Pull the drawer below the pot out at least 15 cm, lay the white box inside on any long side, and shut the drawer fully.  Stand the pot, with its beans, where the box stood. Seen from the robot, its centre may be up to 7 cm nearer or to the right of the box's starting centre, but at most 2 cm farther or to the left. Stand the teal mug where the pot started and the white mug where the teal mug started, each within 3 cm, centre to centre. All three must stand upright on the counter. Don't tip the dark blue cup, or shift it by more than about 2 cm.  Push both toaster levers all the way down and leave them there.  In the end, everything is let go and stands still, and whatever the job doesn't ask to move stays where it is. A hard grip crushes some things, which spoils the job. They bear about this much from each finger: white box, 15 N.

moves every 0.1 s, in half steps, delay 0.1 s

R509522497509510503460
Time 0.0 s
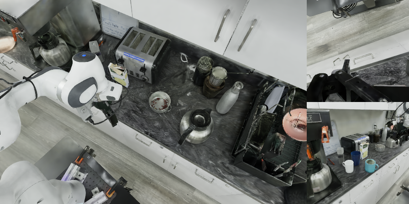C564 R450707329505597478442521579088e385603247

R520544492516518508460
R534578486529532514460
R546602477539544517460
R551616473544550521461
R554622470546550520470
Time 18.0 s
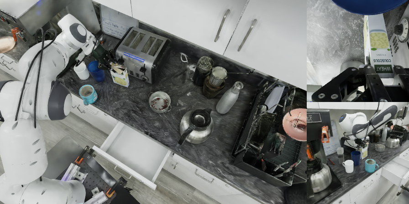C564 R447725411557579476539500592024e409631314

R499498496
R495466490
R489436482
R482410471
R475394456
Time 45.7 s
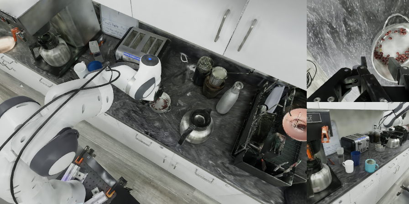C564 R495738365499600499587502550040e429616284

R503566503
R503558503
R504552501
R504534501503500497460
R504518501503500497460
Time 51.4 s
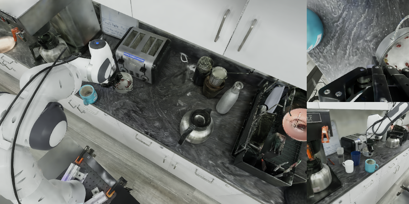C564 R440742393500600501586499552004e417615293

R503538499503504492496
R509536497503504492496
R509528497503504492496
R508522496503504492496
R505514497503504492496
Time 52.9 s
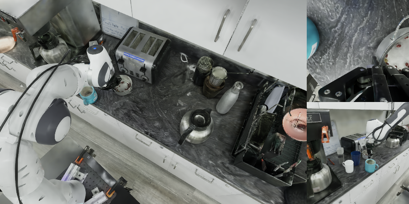C564 R440749393504600502587496550004e417617296

R501494498
R501494498
R501494498
R499496497
hold
hold
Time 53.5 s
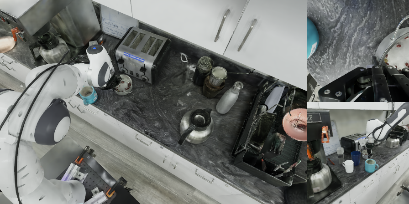C564 R440749393504600502587496550004e417617296

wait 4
R500504500
R500506500
R500506500500500500536
R500506500500500500536
R501506503500500500534
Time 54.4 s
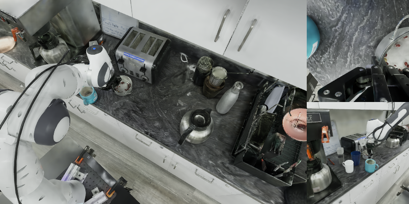C564 R440749393504600502587496550015e417617296

R499506502500500500525
R500506500500500500516
R500506500500500500507
R500506500
R499506502
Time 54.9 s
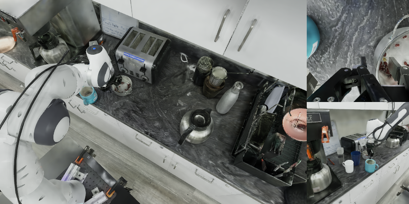C564 R440749392504600502587496550040e417617296

R501506503
R501504503
R501504503
R501504504
R499504504
R497470501
R494436500
R470396494499504502500
R442366483499506504500
R401374469498512506500
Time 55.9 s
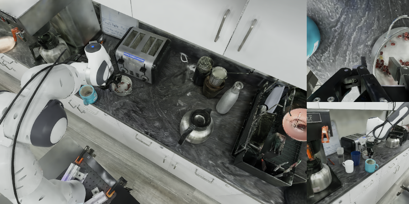C564 R439741394505600503587494549040e414614292

R370394454496514505500
R347430440496516507500
R339456433494518506500
R348470432493518508500
R360474434494518506500
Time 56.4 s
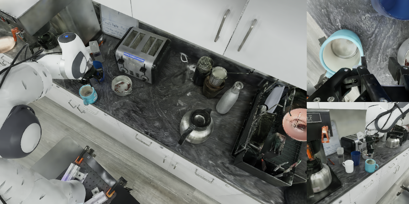C564 R413728389503600502591497541040e403608282

R394478445496516507500
R420480454496512505500
R457482465496508505500
R477486473496506505500
R488488479496504505500
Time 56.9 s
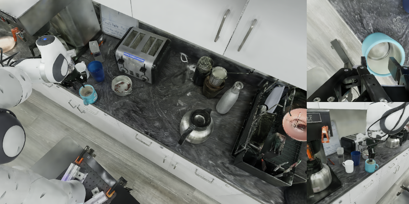C564 R399727384502600502594498535040e398606277

R491488482497504503500
R491488484
R492488485
R492488487
R495492490
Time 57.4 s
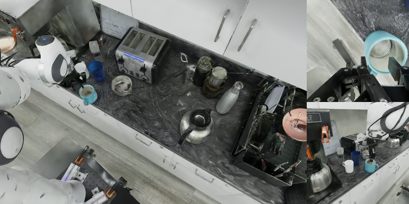C564 R398726382501600501594499533040e397605276

R498496493
hold
R504502499
R504502501
hold
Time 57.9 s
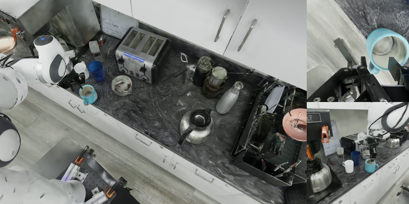C564 R398725381501600500594499533040e396605275

hold
R499500504
R499500504
hold
hold
hold
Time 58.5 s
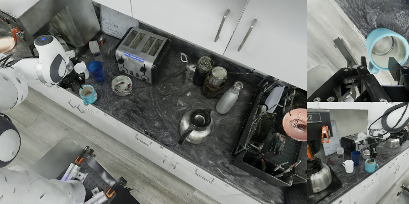C564 R398725381501600500594499534040e396605275

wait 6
R499524502
R498546499
R498564499
R499574497
R503576499
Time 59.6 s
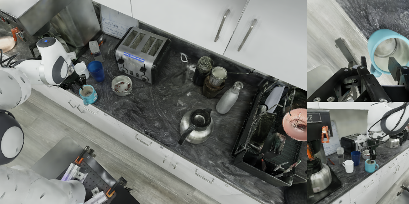C564 R397731381498600499594502534040e398606278

R504572499
R506564500
R506558500
R508542501502502494460
R509526499502502494460
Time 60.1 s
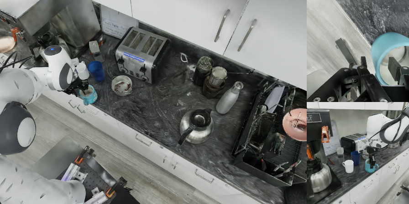C564 R397741381498600499594503535037e401608284

R509514499504502495463
R508508501504504495473
R508506501504504493483
R509506499502502494492
R506508496502502494493
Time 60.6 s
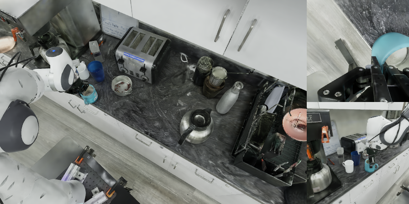C564 R397742381498600499594502535006e402609285

R504506495501502496494
R502506494501502498494
R500506494
R500506494
R500506494
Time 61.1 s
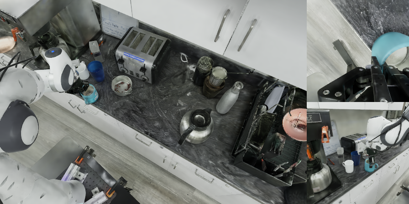C564 R398742382500600500594500534006e401608284

R500506494
R500482494
R500456494
R500446494
R500436494
R496442492
R494454494
R492466493
R490474492
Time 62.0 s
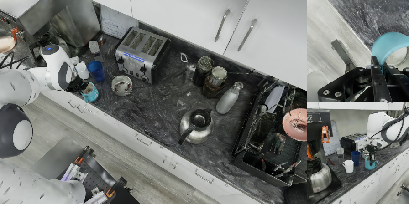C564 R399737382502600501594498533006e400607281

R489478494
R489478494
R491478497
R492482499
R493488502
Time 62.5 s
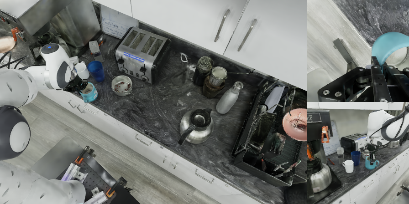C564 R398735380500600500594500533006e399607280

R497496503
hold
R501504503
R501506503
R501506503
R501506503
R501506503
R501504503
R501504504
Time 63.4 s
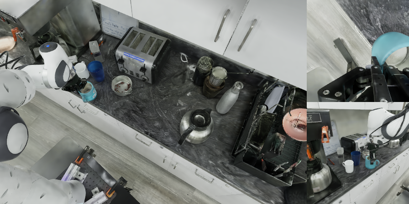C564 R397734380500600500594500534006e399606279

R501502504
hold
hold
hold
hold
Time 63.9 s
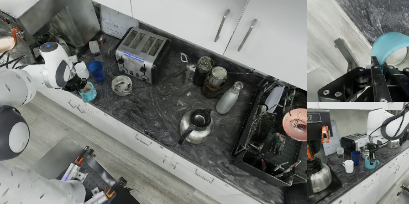C564 R397734381499600500594501534006e399607279

hold
R534500488
R566498474
R605498457
R632498439
R644496428
R644492424
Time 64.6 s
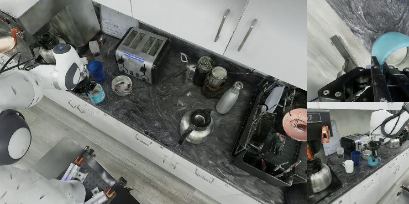C564 R415735376499600498594502533006e401606278

R642492429
R639492437
R640492448
R640494458
R644496472
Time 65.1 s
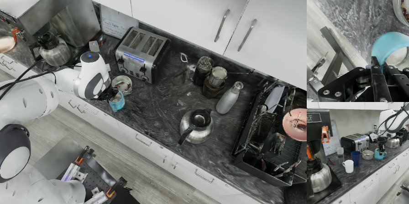C564 R444734365499600499594501533006e406606275

R647496488
R651500508
R654506520
R656510527
R656510531
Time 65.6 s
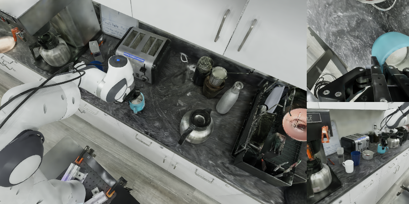C564 R472733365500600502595500532006e414608278

R652510532496496501494
R649510533496496501494
R618526527496496501494
R586542520494496500494
R548548514494496500494
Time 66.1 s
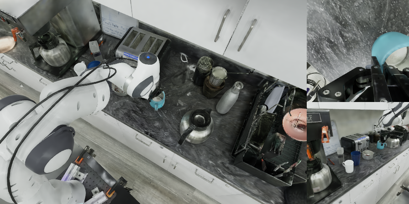C564 R497735369500600502595500532006e427615285

R520548509494496498494
R509536505
R505526504
R505518504
R503514503
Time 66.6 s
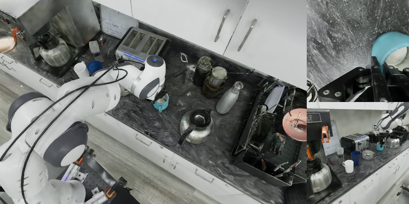C564 R499742370498600500594502533006e432619289

R503510503
R503508503
R503506503
R503504503
R501504503
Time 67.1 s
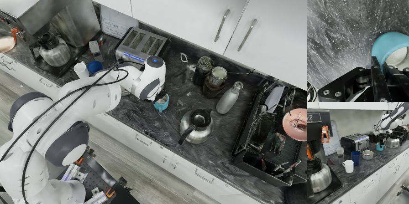C564 R500743370499600500594501534006e432620290

R499504502
R497504501
R497504501
R496504501
R496504499
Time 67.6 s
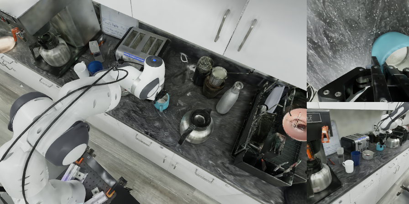C564 R500743370501600500594499535006e432620290

R496504499
R496504499
R496504499
R496504499
R496504499
R496504499
R496504499499500502534
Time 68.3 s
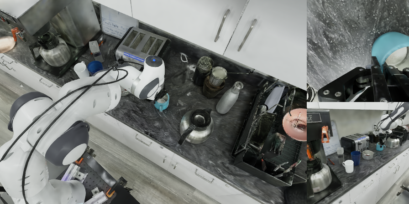C564 R500743370501600500594499534006e432620290

R496504499499500502534
R496504499499500502532
R503498499500500500523
R504490499502500501513
R505488497
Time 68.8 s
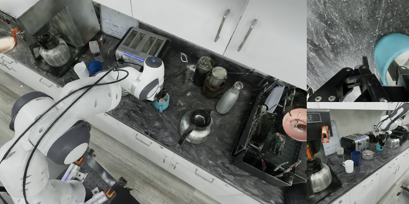C564 R499744370500600500594500534041e433621290

R505488497
R505488497
R503490497
R501492498
R499496497
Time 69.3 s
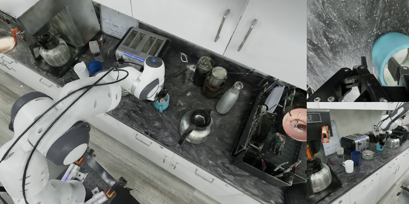C564 R500743370501600500594499534040e433620290

hold
R496502499
R494468498
R494434498
R482394504497496501500
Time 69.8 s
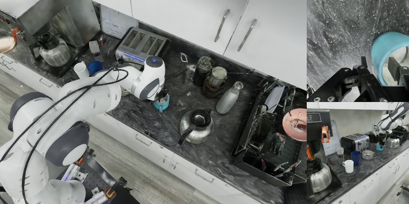C564 R500741370500600501594500533040e431619289

R469366511500494500500
R428386526500486500500
R394416538500480500500
R366460548497476501500
R353490550497474501500
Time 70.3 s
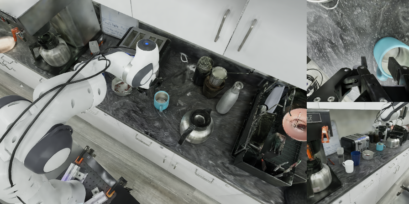C564 R488721376500600501591499541040e423613284

R349506548497476501500
R352508545498476499500
R356506547498478499500
R359502550499480497500
R361502550499480496500
